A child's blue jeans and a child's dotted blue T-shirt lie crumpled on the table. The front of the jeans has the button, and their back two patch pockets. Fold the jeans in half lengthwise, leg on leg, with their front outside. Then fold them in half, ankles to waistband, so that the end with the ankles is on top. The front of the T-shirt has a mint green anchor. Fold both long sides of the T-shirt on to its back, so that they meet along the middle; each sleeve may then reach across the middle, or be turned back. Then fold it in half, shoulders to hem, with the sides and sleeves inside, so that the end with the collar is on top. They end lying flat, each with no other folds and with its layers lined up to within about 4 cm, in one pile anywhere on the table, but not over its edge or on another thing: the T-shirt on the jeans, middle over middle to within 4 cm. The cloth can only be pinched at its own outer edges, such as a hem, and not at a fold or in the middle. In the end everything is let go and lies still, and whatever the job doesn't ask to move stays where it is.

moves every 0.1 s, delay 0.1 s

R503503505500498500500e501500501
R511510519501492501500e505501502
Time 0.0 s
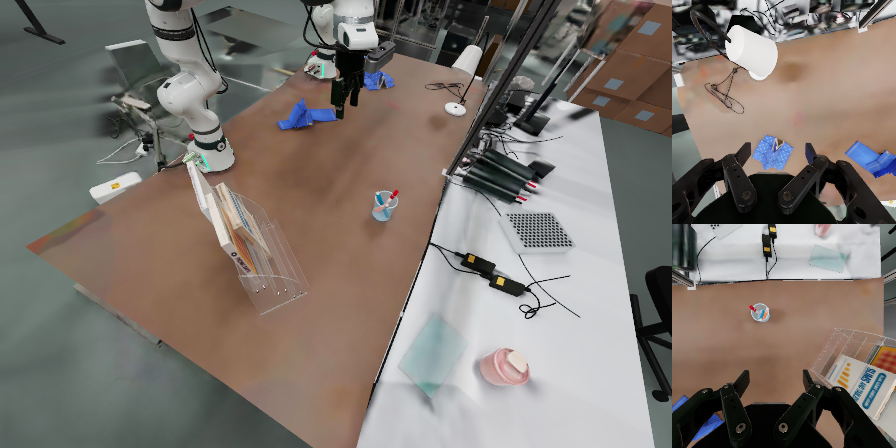C554 R518607423505600492453495412086e406554475 L631599653504600503438505422085e527554707

R523521542502483502500e511503505
R534535569503472504500e517505508
R542548595504461504500e523507513
R543560619505453505500e527509518
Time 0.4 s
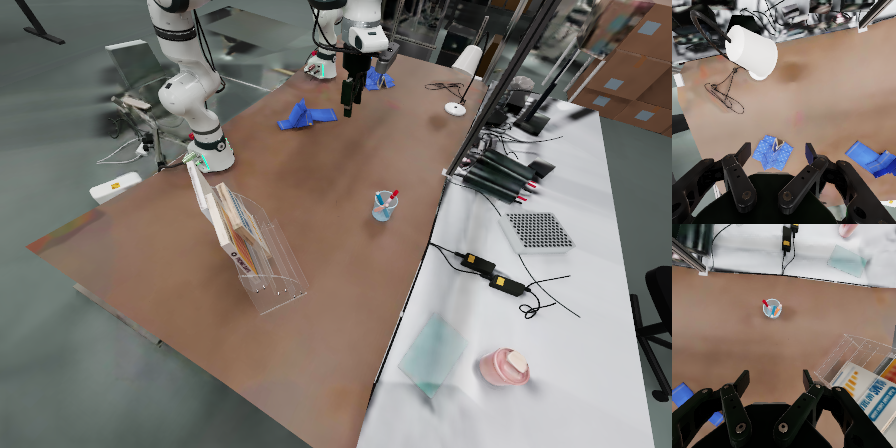C554 R526614440503600495474496404086e410555477 L631599653504600503438505422085e527554707

R530546589504464503500e519507514
R523550601504460504500e520508518
R515556617505452504500e521509524
R509543591505462503500e514507519
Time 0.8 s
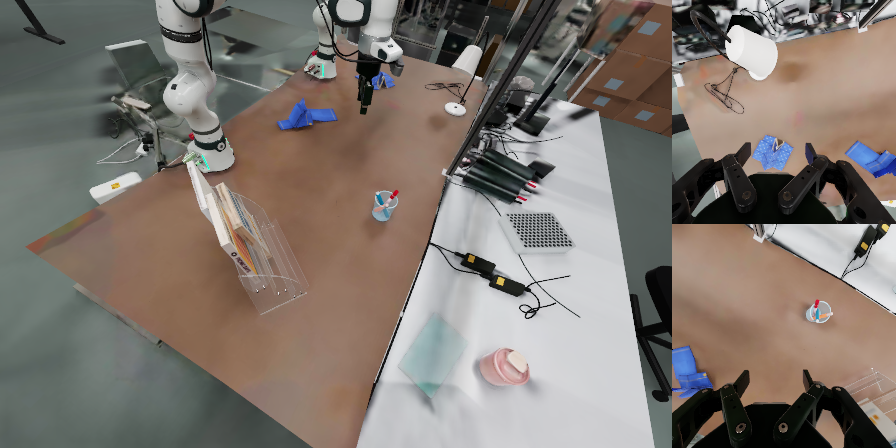C554 R534629470499600498511498401086e416557482 L631599653504600503438505422085e527554707

R501554614505457504500e517509526
R490562631506450505500e518512533
R489548599506460504500e512509525
R477556614506456505500e512511533
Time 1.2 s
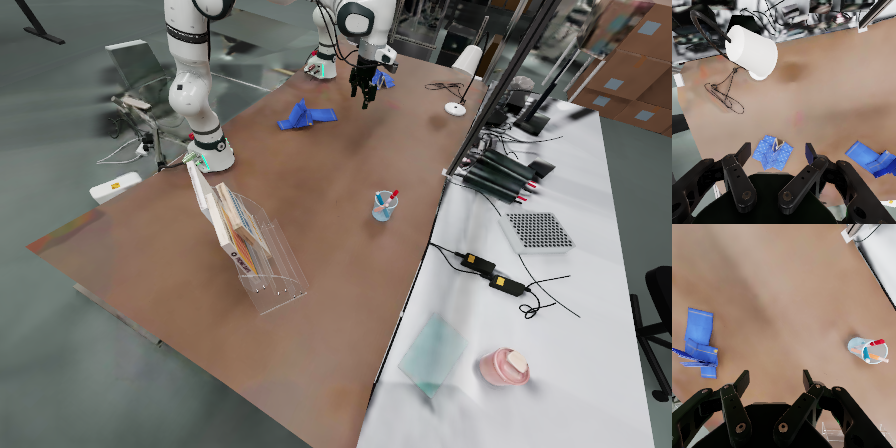C554 R534645507493600501554505416086e421560491 L631599653504600503438505422085e527554707

R463561622507451506500e510513538
R469546590506462504500e506509528
R457552598506459505500e504511534
R445554599507456505500e501512536
